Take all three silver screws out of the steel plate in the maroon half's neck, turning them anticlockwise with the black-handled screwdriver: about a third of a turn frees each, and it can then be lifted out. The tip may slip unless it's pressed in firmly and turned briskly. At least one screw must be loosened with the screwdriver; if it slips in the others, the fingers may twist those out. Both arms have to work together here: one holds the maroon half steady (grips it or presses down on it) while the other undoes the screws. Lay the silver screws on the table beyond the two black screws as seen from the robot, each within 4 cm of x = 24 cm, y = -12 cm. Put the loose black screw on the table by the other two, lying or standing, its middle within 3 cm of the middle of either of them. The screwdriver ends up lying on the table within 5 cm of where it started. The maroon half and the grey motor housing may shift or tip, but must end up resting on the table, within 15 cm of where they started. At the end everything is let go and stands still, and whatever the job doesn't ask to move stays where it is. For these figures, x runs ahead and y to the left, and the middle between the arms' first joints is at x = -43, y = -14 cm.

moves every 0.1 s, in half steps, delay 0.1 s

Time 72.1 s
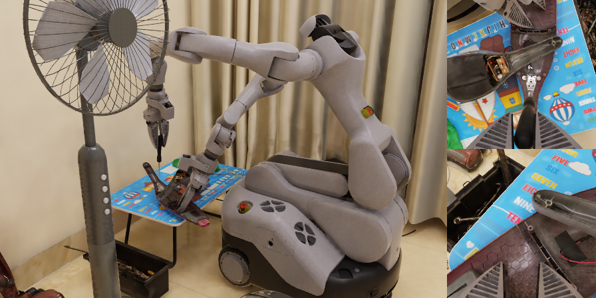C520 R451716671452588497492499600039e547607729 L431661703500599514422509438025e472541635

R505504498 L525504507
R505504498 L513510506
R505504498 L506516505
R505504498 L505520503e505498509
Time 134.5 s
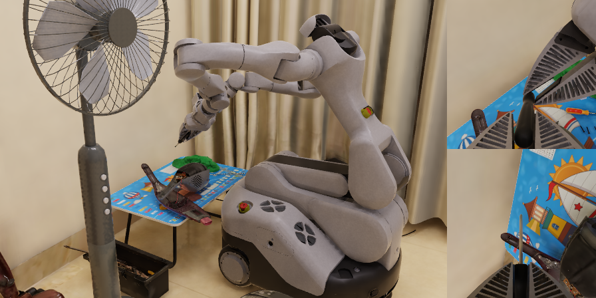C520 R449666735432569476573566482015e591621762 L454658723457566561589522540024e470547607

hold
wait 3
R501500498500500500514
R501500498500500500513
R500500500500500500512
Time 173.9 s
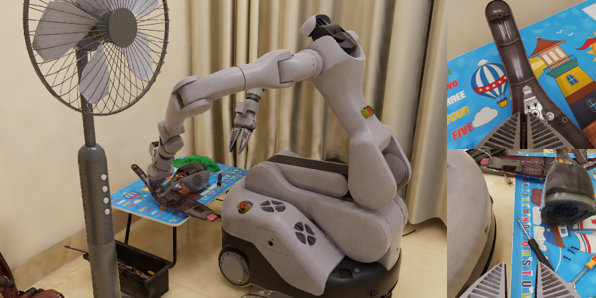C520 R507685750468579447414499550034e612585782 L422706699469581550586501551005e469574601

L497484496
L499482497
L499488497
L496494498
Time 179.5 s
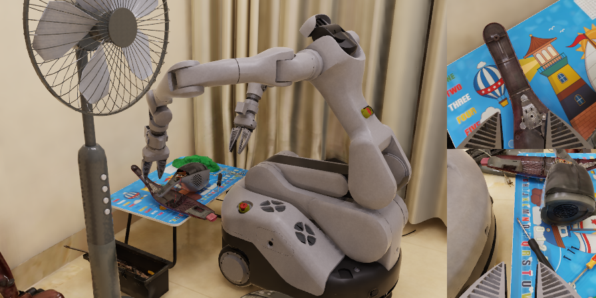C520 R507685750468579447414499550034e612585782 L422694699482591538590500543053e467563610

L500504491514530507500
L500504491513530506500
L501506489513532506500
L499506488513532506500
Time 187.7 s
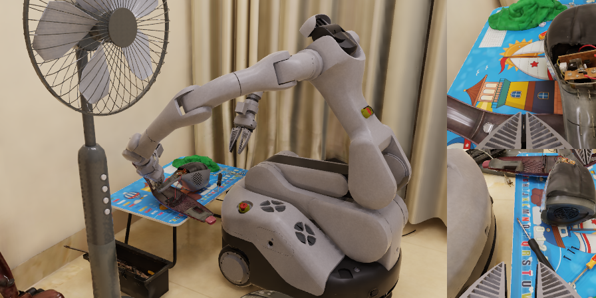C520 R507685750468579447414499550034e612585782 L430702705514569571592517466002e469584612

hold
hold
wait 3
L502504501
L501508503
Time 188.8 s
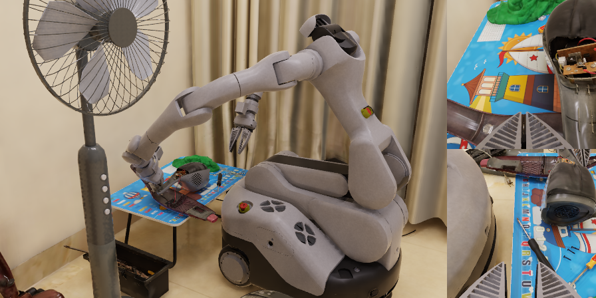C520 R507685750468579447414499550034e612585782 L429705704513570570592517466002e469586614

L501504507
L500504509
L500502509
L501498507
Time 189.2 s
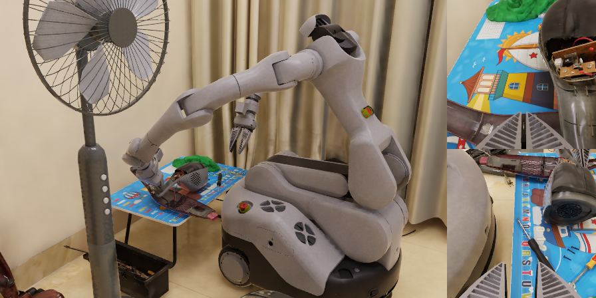C520 R507685750468579447414499550034e612585782 L429707704513570570592517466002e469588615

L501494507
L501494507
L499494506
L500494504
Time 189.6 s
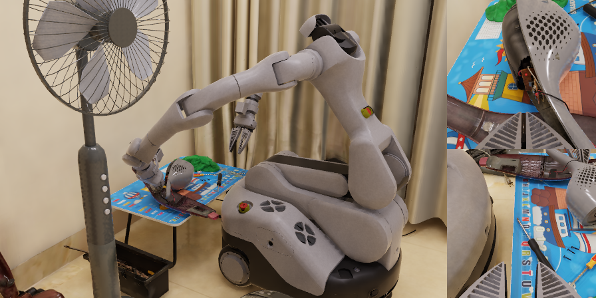C520 R507685750468579447414499550034e612585782 L429707704514570570592517465002e469588616

L500494504
L498496504
L497498501
hold
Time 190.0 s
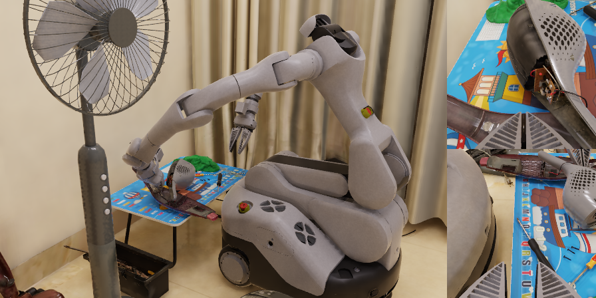C520 R507685750468579447414499550034e612585782 L429707705514569571592517466002e469588616

hold
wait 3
L500500500500500500514
L500500500500500500510
L500500500500500500506
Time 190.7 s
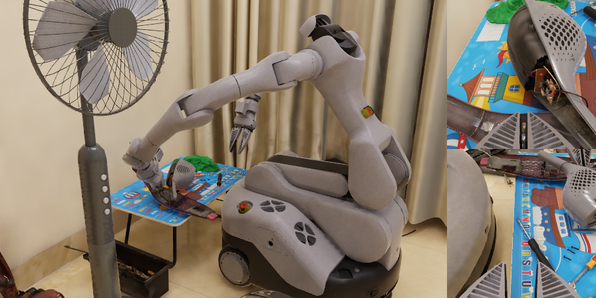C520 R507685750468579447414499550034e612585782 L429707705514569571592517466008e469588616

hold
hold
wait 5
R488496474499508502491
R475492451499514502491
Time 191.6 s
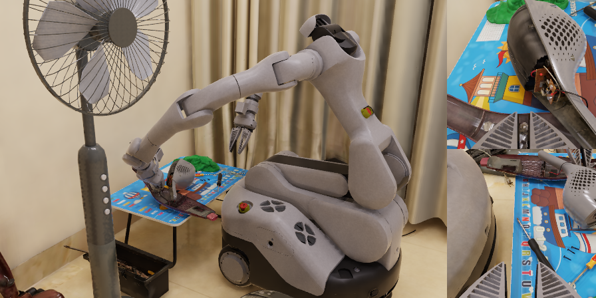C520 R506685748467578448415499552031e612585782 L429707705514569571592517466011e469588616

R473488434498514499495
R471488434498514499500
R471486435500514500500
R471486434499514502500
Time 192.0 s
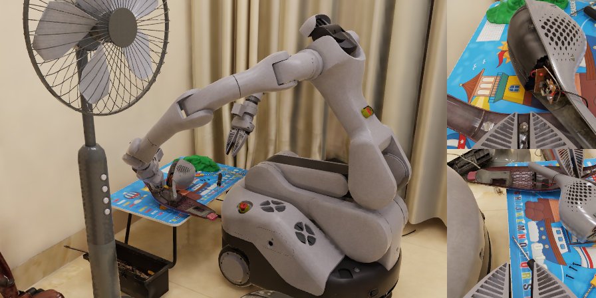C520 R500683738462578450420499560025e612584782 L429707705514569571592517466011e469588616

R470484433499514502500e487512499
R471488434500514500500
R478500428499514497500
R475498426498514499500
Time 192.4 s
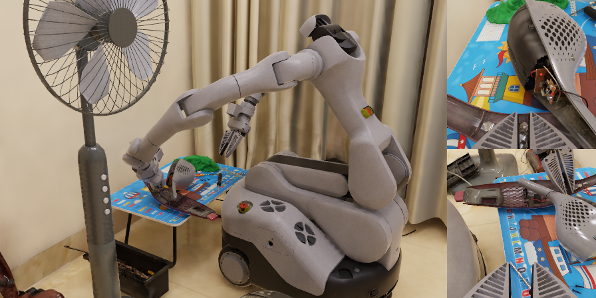C520 R493680726455577455427498569025e609585782 L429707705514569571592517466011e469588616

R473494430498512499500
R475506431498510499500
R470514431498510499500e450538488
R471518434498508499500e452542484
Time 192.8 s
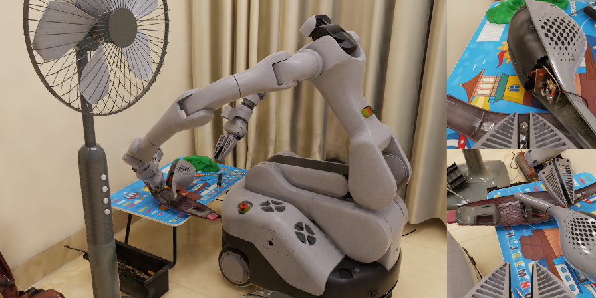C520 R485679712450576460436498576025e600589780 L429707705514569571592517466011e469588616

R479530433499506497500
R471532435499508497500
R467528438498508499500
R467528438498508499500
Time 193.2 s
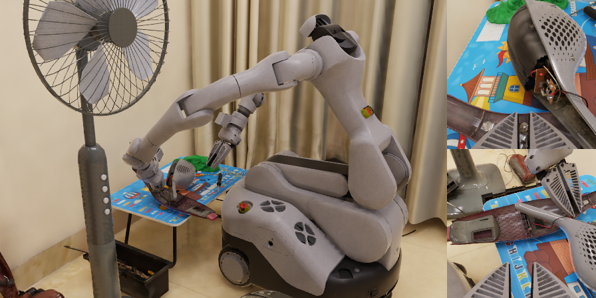C520 R480684702448577462440498580025e592596777 L429707705514569571592517466011e469588616

R466530436498508499500
R467528438498508499500e455552459
R468528436498508499500e459556455
R471538434498508499500
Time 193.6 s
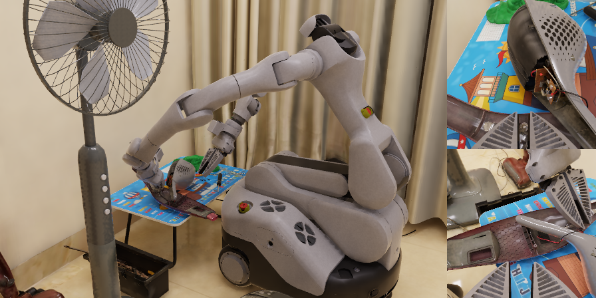C520 R471690691445576466446498584025e581605769 L429707705514569571592517466011e469588616

R473534439498506499500
R468534445498504499500
R465536453498504499500
R473528463
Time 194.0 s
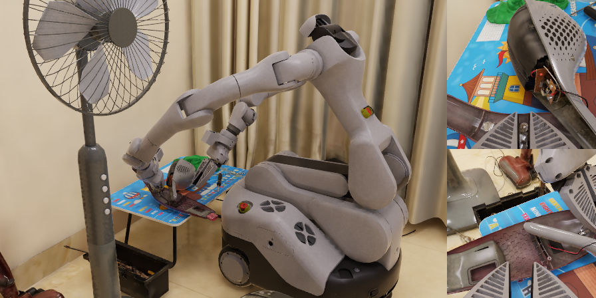C520 R466696683444577468449499586025e575611762 L429707705514569571592517466011e469588616

R479528475e490528469
R481530484e495526473
R487532485
R488526488
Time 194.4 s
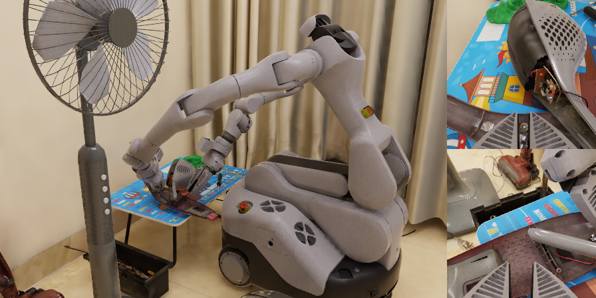C520 R461703678444577469450499587025e572616756 L429707705514569571592517466011e469588616

R491514491
R493512492
R493512492
R494512493
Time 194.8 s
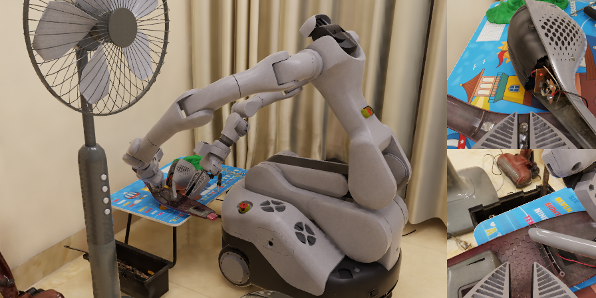C520 R459705678444577468450499587025e571617753 L429707705514569571592517466011e469588616

R494512493
R494512493
R494510493
R494510493
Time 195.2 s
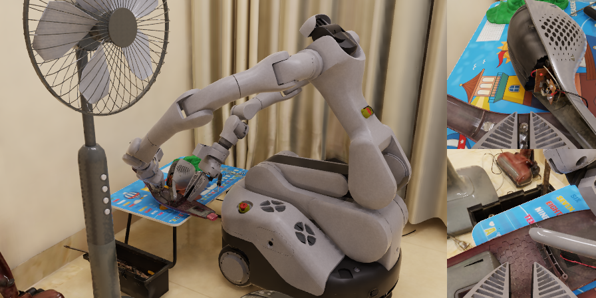C520 R458707677444577468450499587025e570618752 L429707705514569571592517466011e469588616

R496506494
R500502496
hold
hold
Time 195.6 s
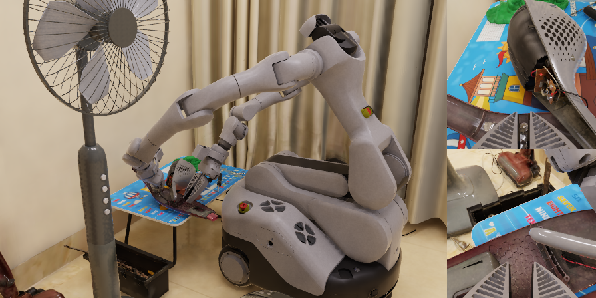C520 R458708676444577468450499587025e570619751 L429707705514569571592517466011e469588616

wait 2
R491510496499500502496
R485518495
R488514497
R489510495
R489512495
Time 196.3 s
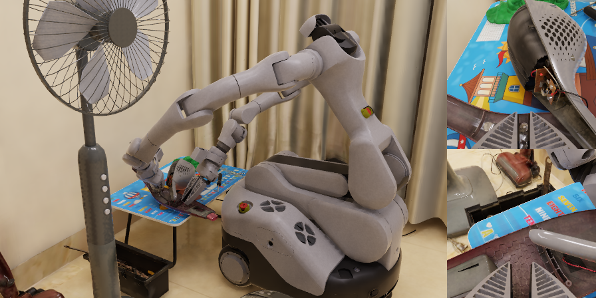C520 R456711676443576468450499587021e569620749 L429707705514569571592517466011e469588616

R489512495
R491510496
R493506497
R496506498
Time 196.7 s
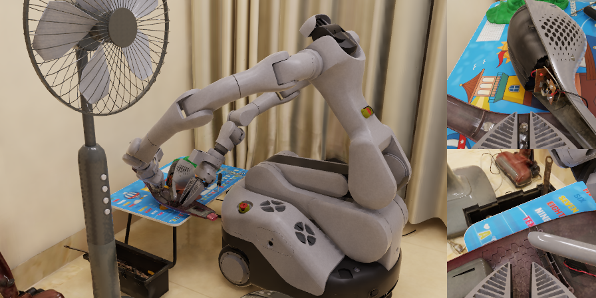C520 R454713675443576468450499587021e568620747 L429707705514569571592517466011e469588616

R496506498
R496508498
R495508497
R496506498
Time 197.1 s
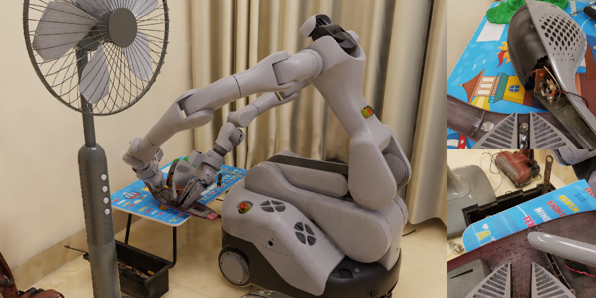C520 R453714675443576468450499587021e567621746 L429707705514569571592517466011e469588616

R496506498
R499504497
hold
hold
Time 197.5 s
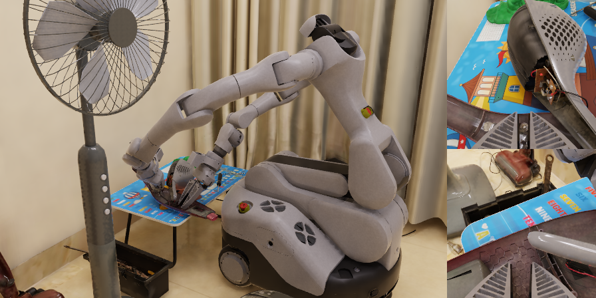C520 R453715675443576468450499587021e567621745 L429707705514569571592517466011e469588616

hold
R498502499
hold
hold
hold
hold
hold
R500502500
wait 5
R500502500
hold
hold
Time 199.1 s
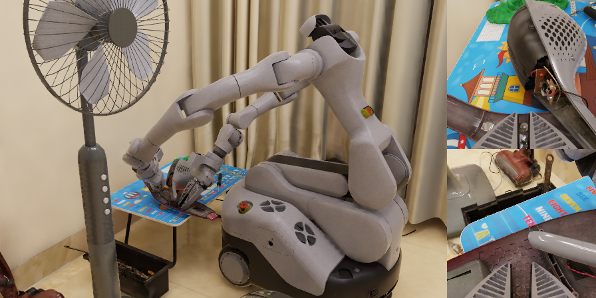C520 R453715674443576468450499587021e567621745 L429707705514569571592517466011e469588616

hold
hold
hold
hold
R500502500
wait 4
R502502501
R502504501
hold
hold
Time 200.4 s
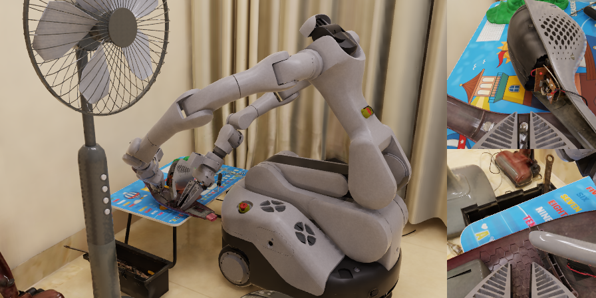C520 R452715674443576468450499587021e567621745 L429707705514569571592517466011e469588616

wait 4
L500500500500500500495
L500500500500500500495
L500500500500500500495
L500500500500500500495
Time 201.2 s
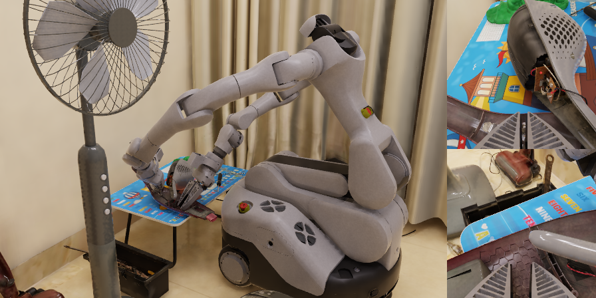C520 R452715674443576468450499587021e567621745 L429707705514569571592517466005e469588615

hold
hold
L500500500500500500504
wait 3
L498500499503490499500
L497500501504482497500
L496500498503472495500
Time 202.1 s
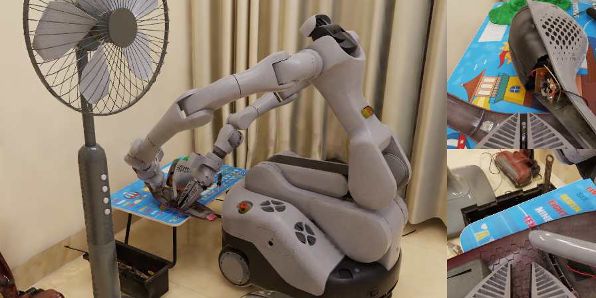C520 R452715674443576468450499587021e567621745 L430707705511568572594517469005e469587613

L495498497503468495500
L495496496505464494500
L495498496505462494500
L495500496503460493500
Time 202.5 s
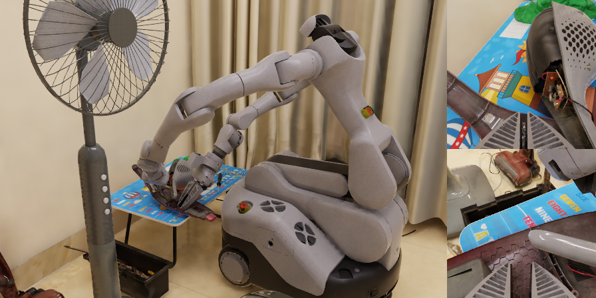C520 R452715674443576468450499587021e567621745 L429706706497566575599513492005e470584604

L497500496503460493500
L497500496503464495500
L500500496503466495500
L499500497504468495500e511510476
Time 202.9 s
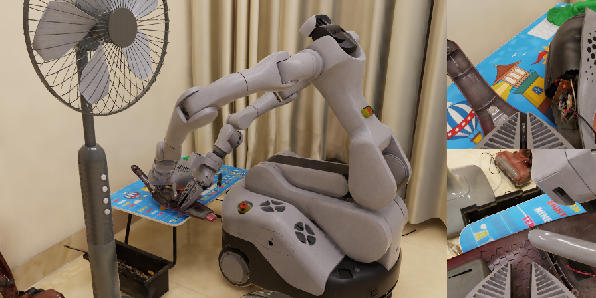C520 R452715674443576468450499587021e567621745 L428706706480565574598509519005e471583598

L501502498504470495500e509514480
L505508494503476495504
L511512492501480494504
L501502498501488498500
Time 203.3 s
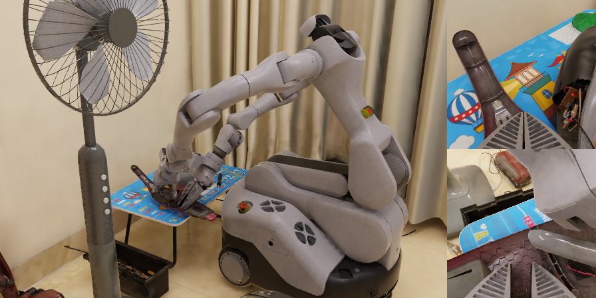C520 R452715674443576468450499587021e567621745 L428706706466563570592505540000e473584595

L500500500500500500500
L500500500500500500500
hold
hold
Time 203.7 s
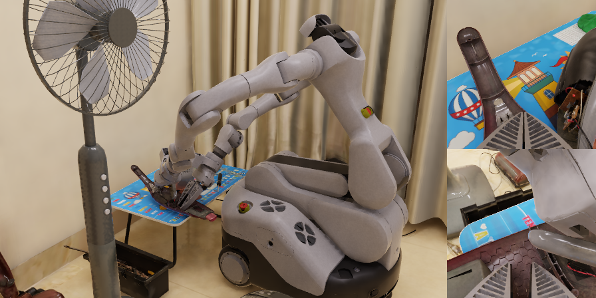C520 R452715674443576468450499587021e567621745 L428706706466563569591505541000e473585594

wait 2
L501498498500500500490
L501494498
L501490498
L500486500
